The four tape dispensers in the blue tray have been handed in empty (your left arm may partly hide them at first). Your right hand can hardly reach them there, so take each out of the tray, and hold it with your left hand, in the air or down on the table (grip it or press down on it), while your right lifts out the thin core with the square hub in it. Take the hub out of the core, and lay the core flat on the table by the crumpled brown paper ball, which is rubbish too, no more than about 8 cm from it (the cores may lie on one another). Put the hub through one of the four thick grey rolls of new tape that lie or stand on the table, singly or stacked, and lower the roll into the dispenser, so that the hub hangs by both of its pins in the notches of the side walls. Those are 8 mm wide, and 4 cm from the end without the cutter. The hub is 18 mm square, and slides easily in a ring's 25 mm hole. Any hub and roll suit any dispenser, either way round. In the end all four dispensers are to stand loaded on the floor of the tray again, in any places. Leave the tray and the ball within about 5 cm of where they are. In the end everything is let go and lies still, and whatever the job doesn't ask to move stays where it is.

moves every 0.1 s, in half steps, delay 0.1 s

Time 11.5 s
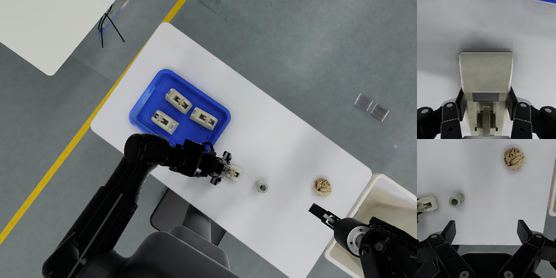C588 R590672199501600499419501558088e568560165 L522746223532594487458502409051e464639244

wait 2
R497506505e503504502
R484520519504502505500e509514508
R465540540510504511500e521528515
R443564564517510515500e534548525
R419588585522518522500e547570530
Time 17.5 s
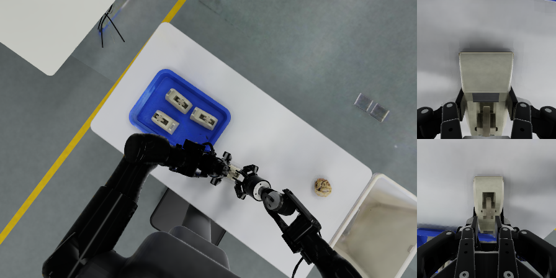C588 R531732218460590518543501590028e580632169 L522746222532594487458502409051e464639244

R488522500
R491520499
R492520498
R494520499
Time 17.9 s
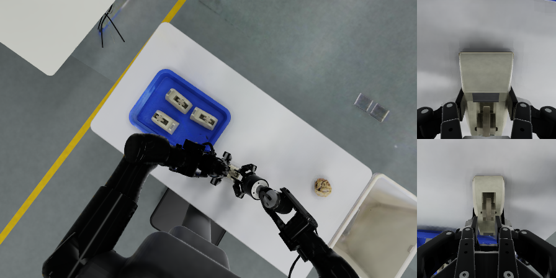C588 R530734219460590518543501590028e578633170 L522746222532594487458502409051e464639244

R495518497
R495518497
R495516497
R495516497
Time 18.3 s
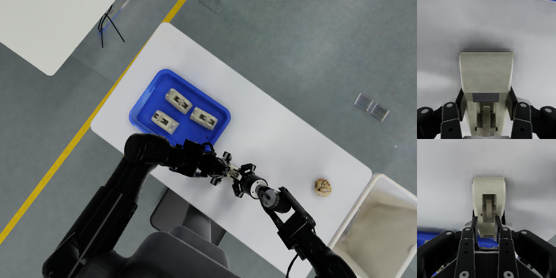C588 R530735219460590519543501590028e577634170 L522746222532594487458502409051e464639244

R495514497
R496514495
R496514495
R496512495
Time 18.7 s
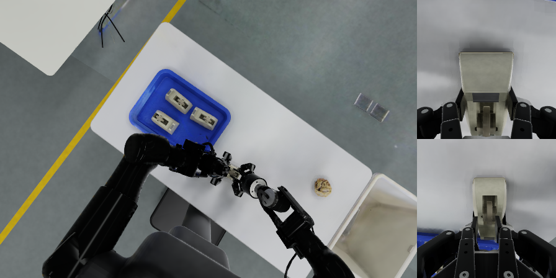C588 R530737219460590519543500590028e576635170 L522746222532594487458502409051e464639244

R496512495
R496512495
R496512495
R496512495
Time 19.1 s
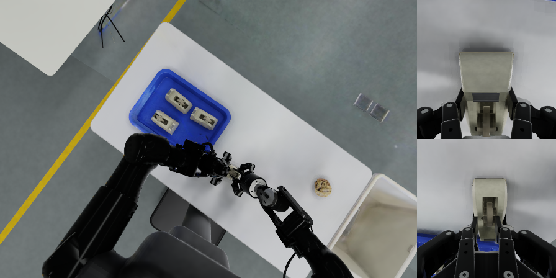C588 R530737220460590519543500590028e576636170 L522746222532594487458502409051e464639244

R494512494
R495514492
R497512493
R497510493
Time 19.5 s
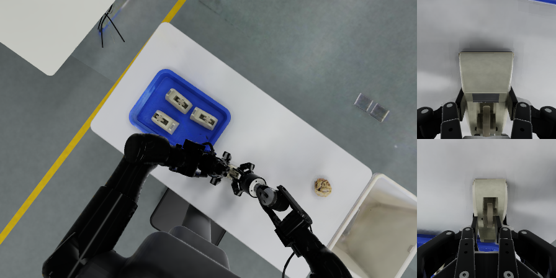C588 R529738220460590519543500590028e575636171 L522746222532594487458502409051e464639244

R497510493
R497510493
R498510492
R498510492
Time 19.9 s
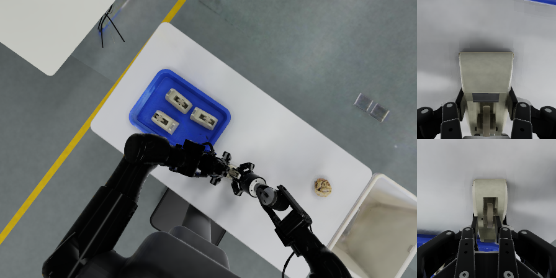C588 R529738220459589519543501590028e575636171 L522746222532594487458502409051e464639244

R498510492
R498510492
R498510492
R498508492
R498508492
R498508492
R498510492
R498506492
R498502492
R498498492
R498494492
R498494492
R497496493
R498496496 L500500504
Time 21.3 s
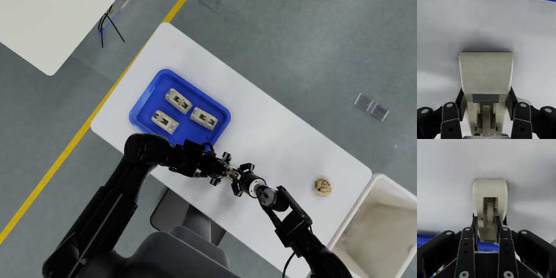C588 R529738219460590518543501590028e576636170 L522746222532594486458501409051e464639245

R497498498 L499502506
R497498498 L499502506
R497500498 L497504505
L495504504
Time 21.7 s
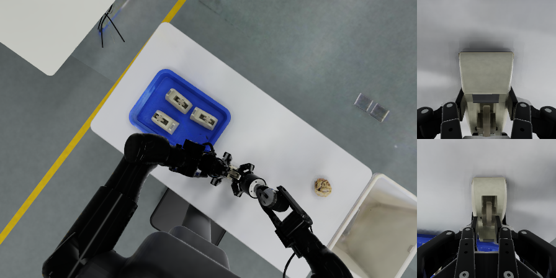C588 R529737219460590518543501590028e576636170 L523745222533593486458501409051e464639245

L492504505
R498500499498500499473 L493504503
R498500499500500500473 L492504502
R500500500500500500484 L495504501
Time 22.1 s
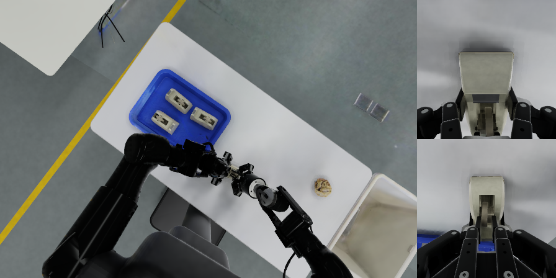C588 R529737219460590518543501590018e576636170 L523745222533594487458502409051e464639244

R498500499500500500484 L496504500
R500500500500500500484 L496502500
hold
hold
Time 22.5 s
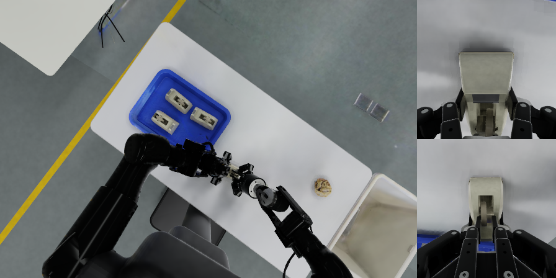C588 R529737219460590518543501590018e576636170 L522746223532594487458502409051e464639244

hold
hold
R500500500500500500514
R500500500500500500511
R502500501500500500508
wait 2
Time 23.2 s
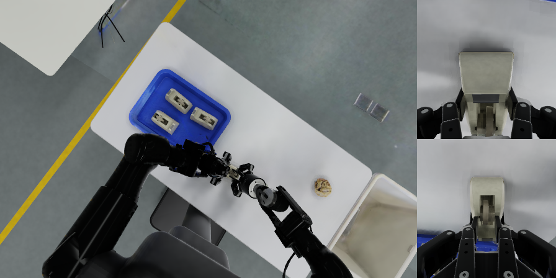C588 R529737219460590518543501590027e576636171 L522746222532594487458502409051e464639244

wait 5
R498498499
R498494499
R498494499
R498494499
R502496501
hold
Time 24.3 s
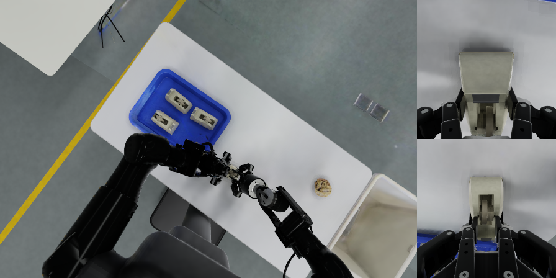C588 R529737218459590517543502591027e576636170 L522746222532594487458502409051e464639244

R503498502500502500473
R503498502500502500473
R502498501500500500486
R502500501500500500494
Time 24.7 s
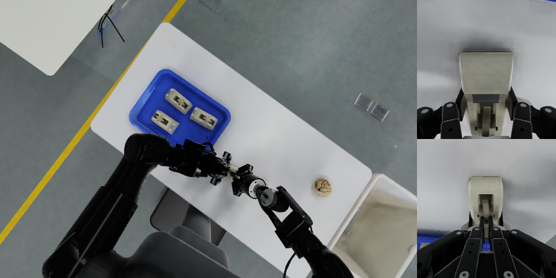C588 R529737219459590518543502590008e576635170 L522746222532594487458502409051e464639244

R502500501500500500494
R500500500500500500494
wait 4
R500496500
R500492500
R499488502
R501484503
R500482504
R501482505
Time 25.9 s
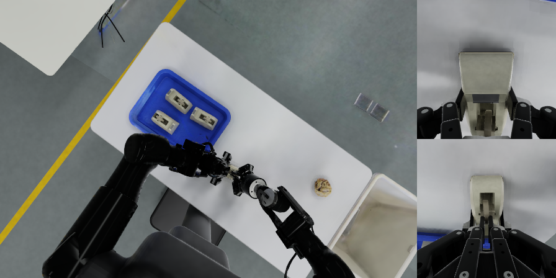C588 R529736219459590518543502590008e577635170 L522746222532594487458502409051e464639244

R500480504 Le488512497
R501480503 Le485512498
R500478500
R500478500 L497502498
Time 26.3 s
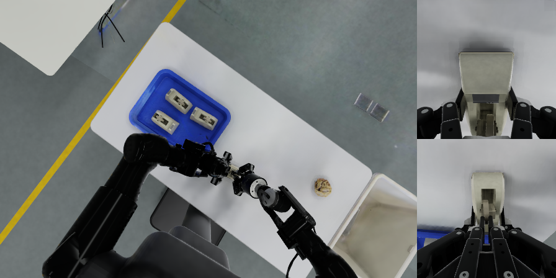C588 R529733220459590518543501590008e578633171 L523745222532594487458502409051e464639244

R500472500
R500468500
R502464501500506500494
R504462505500510500494
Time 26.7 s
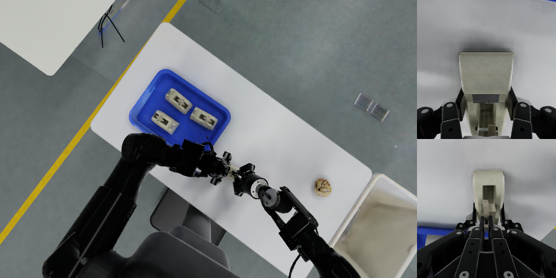C588 R529731220459590518543502590008e579632170 L522746222532594487458502409051e462641244

R508462510502520501494 Le492508498
R514464515502528501494 Le490508497
R516468516503530502494 L497488501498502499517
R516472516503532502494 L496476502498502499516
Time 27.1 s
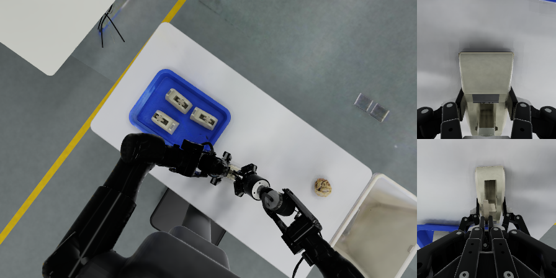C588 R530726221461589522550501586008e581630169 L522746222532594487458502409051e461641244

R513478513502530501494e515492486 L493466503500502500514
R513484510501528503494e512490491 L490464506
R513484510501528503494 L492458509
R514484511502528501494 L493454512501498498500
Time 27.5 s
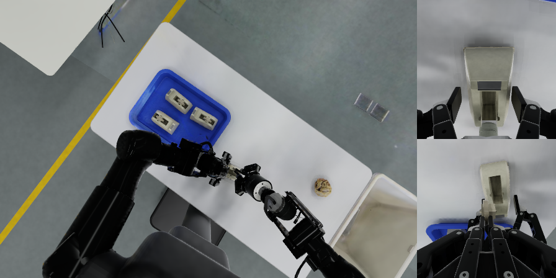C588 R531723223462589527560501580008e583629167 L521742222532594486457501410065e459640246

R516484512502528501494 L491452511e470476524
R514486511502524501494 L494456510
R513484513502528501494e508492495 L496456511500494493500
R516484512501532503494e508492495 L499454513501492487500
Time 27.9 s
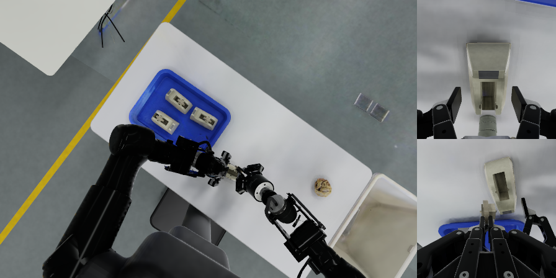C588 R533721224465588531567500574008e584629166 L520738222533593485458501409065e456637248

R514484511501530503494 L501458514499490486500
R520482514502534501494 L507460516498484476464
R520480517502538501494 L511462516497478466464
R523476520503542502494e508492495 L516464516495472457475
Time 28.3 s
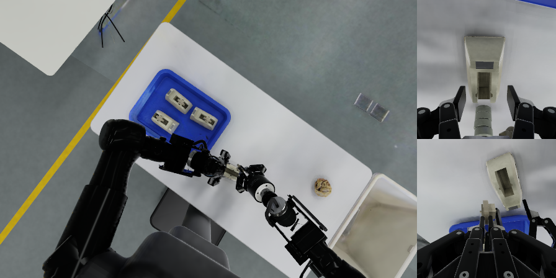C588 R534720225468588536576501565008e585628165 L521733224539591487462503408046e451636250

R524474519503546502494e507492497 L518464520494468452492
R524474519502548504494 L520464521494466448500
R527472521503550502494 L522464522495464446500
R529472522503550502494 L521464524493462445500
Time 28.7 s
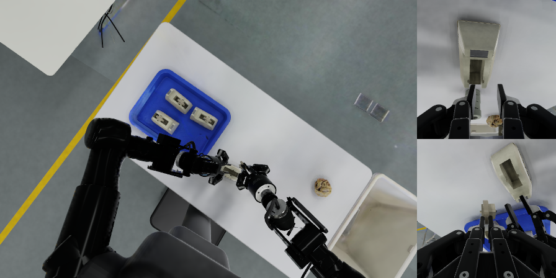C588 R536717228474587542586501552008e586628164 L523729226556582490473507404030e442638250

R528470524503550502494e501496503 L521464524494462443500
R525474520502552504494e499496506 L521464524493462442500
R525474520502552504494 L521464524493462442500
R520478517501540503494 L518466525492462444500
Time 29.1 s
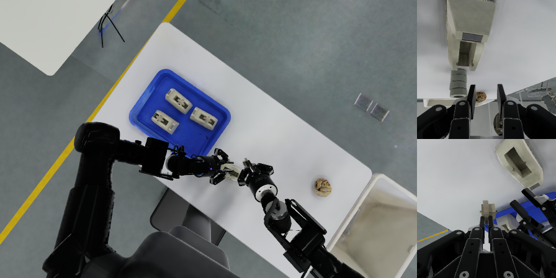C588 R539713231482586548594501534008e586628164 L526724228574568497488508401030e434642247

R513484510501528503494 L515468525493462445500
R508490507500518500494 L511474521494468455500
R502494504500510500494e497480517 L509476520494472459500e491534469
R501496503e498478520 L512476514495474462500e499532471
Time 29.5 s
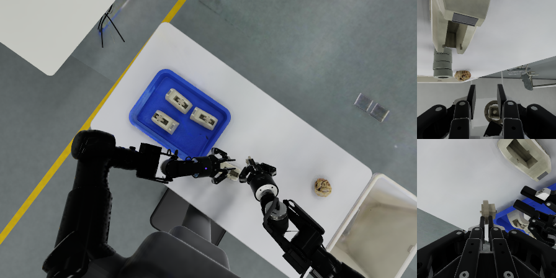C588 R541711232488586550598501521008e586627165 L528720231586551507504507400030e430647242

L512478514495476465500
L508486507496482472500
L509488505497484477500
L510490503497488482500
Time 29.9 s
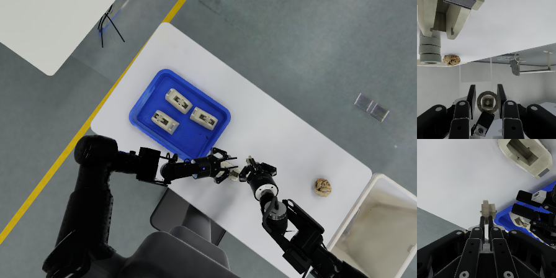C588 R541711232489586551598501519008e586625167 L529717233591538515514504401030e429650239

L511490504498490485500
Re499486509 L511490504497490486500
Re499486509 L513490505498492487500
L511492504497492489500
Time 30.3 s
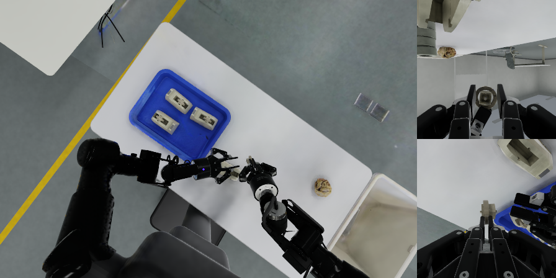C588 R541711232490586551598501519008e585624168 L530716234593533518518502402030e430652237

L511492502498494492500
L511494502499496495500
L509494501e497510489
L509496501e497508489
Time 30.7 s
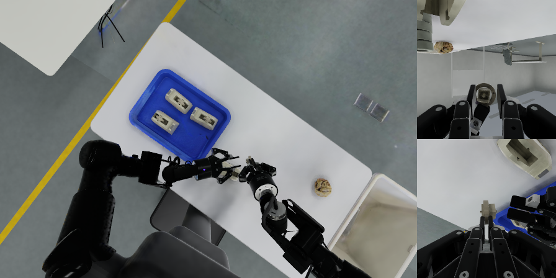C588 R541711232489586550598501520008e585622169 L531715234593530519520501402030e430653236

Re498486508 L510496499
Re498484511 L508498498
L508498498
L509498496
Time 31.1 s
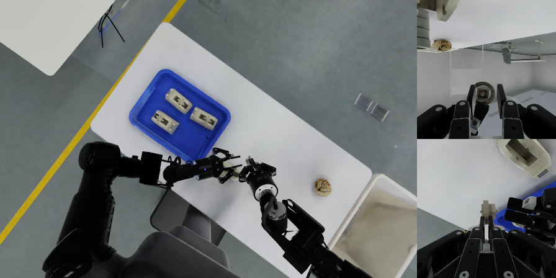C588 R541711232489586550598501520008e585621169 L532714235593529520520501402030e430654235

L509498496498498499500
L509496496
L509496496
Re497486510 L509496496
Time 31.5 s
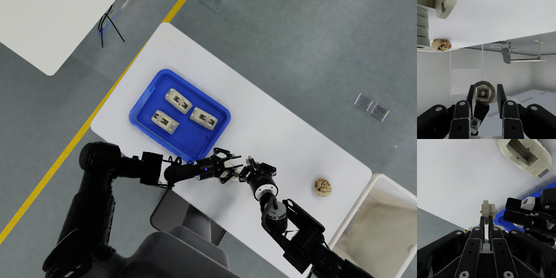C588 R541711232489586550598501519008e585620170 L533714235594529520521501402030e430654235

Re497484510 L509496496
L507498497
L507498497
L505498499
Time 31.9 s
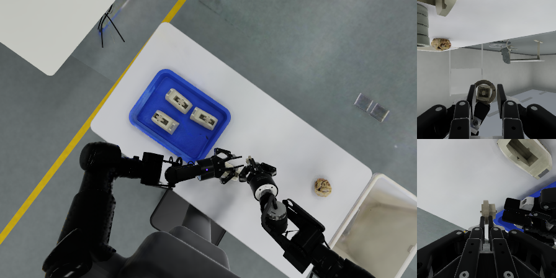C588 R541711232489586550598501519008e584619171 L534713235593529520521501402030e431654235

L504500498
hold
hold
hold
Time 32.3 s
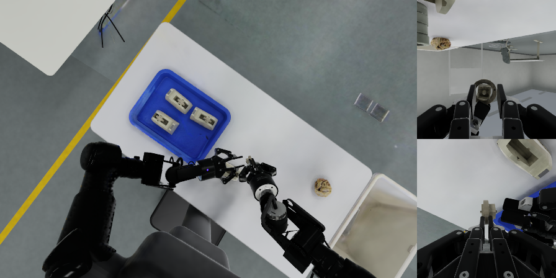C588 R541711232489586550598501519008e584618172 L534713235593529521521500402030e431654235

hold
hold
hold
hold
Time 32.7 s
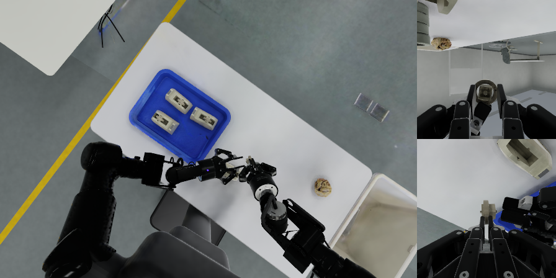C588 R541711232489586551598501519008e584618172 L535713234593529520521500402030e431654235

hold
hold
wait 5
L506500501511500502500
L512500500521500503500
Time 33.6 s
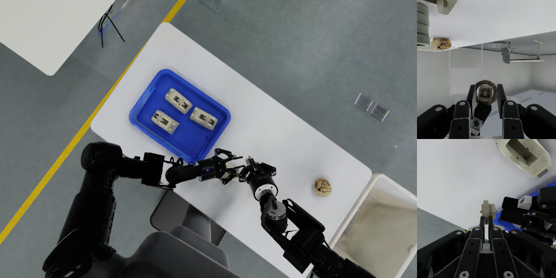C588 R541711232489586550598501520008e584618171 L534713234594529520521501402030e431655235

L512500500521500503500
L515500498521500503500
L519500500519500504500
L518500501515500502500
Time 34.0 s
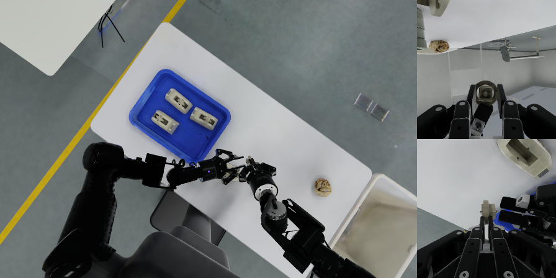C588 R541711232489586550598501520008e584618171 L535713234593529523521508403030e432655235

L519500500511500502500
L521500501506500501500
L516500500
L512500500
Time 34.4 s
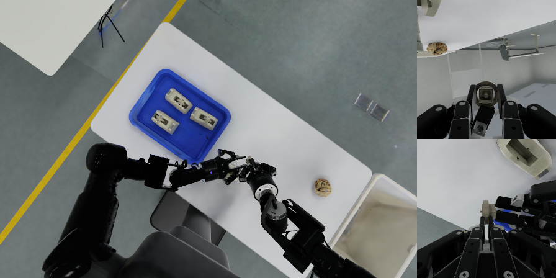C588 R541711232489586550598501519008e584618171 L538714234593528524521513403030e434656234

L509500501e513496505
L506500501e512496507
L504500500500500500495
L503498499500500500495
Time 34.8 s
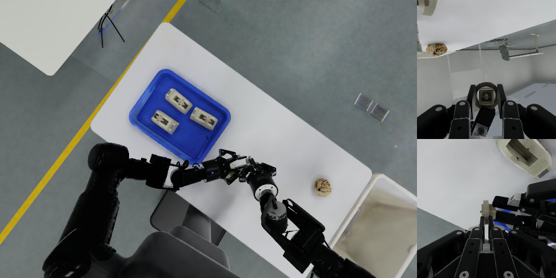C588 R541711232489586550598501519008e584618171 L538714235593528524521513403029e435655235

L503498499500500500490
L501498498500500500490
L501500498500500500490
L499500497500500500491
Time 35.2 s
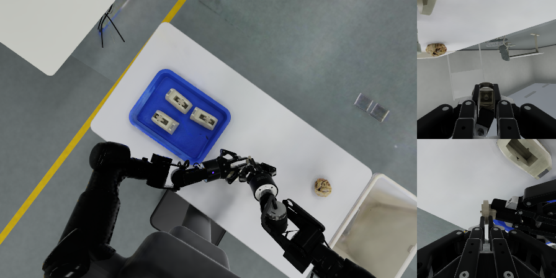C588 R541711232489586550598501519008e584618171 L539714235593529524521514403017e436655235

L498500499500500500492
L498500499500502500495
L498500499500502500495
L498500499500502500505
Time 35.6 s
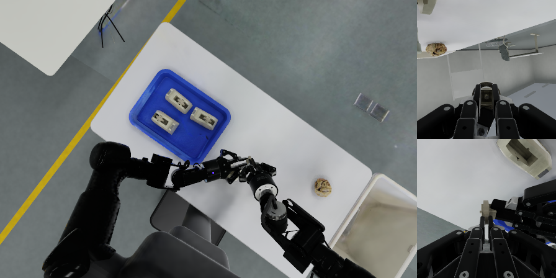C588 R541711232489586550598501519008e584618171 L539714235593528524521513403017e436655235

hold
hold
hold
hold
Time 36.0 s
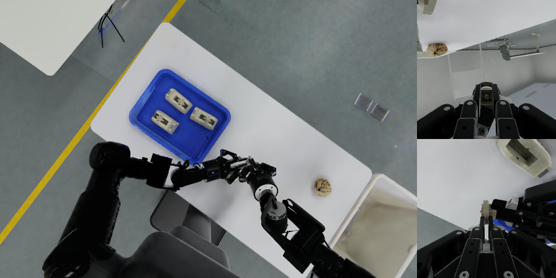C588 R541711232489586550598501519008e584618171 L539713234593528524520514403017e436655235

L496500500
L489500498
L481500496
L475500495
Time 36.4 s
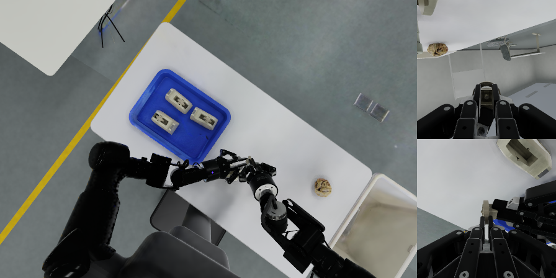C588 R541711232489586550598501519008e584618171 L538713234593528523520514403017e435655235

L469500493494498506500
L465500493489498514500
L471502494489498514500
L470504496487496522500
